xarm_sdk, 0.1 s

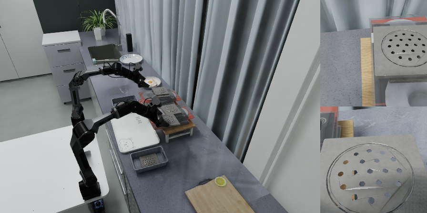R 443 -236 236, 78 -5 -63, -5 -100 3, 100. L 484 172 246, 81 -6 -58, -7 -100 0, 103. Camera 84 -1063 977, 31 75 -59, 92 -38 0
right.set_servo_cartesian([443.1, -235.9, 236.0, 177.7, -51.2, -1.0])
right.set_gripper_position(815)
left.set_servo_cartesian([483.9, 172.3, 245.6, 179.9, -54.6, -4.1])
left.set_gripper_position(841)

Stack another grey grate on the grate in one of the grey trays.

right.set_servo_cartesian([424.1, -257.2, 216.2, 179.0, -48.8, -1.4])
right.set_gripper_position(699)
left.set_servo_cartesian([503.8, 150.2, 261.7, 180.2, -58.9, -3.4])
left.set_gripper_position(850)
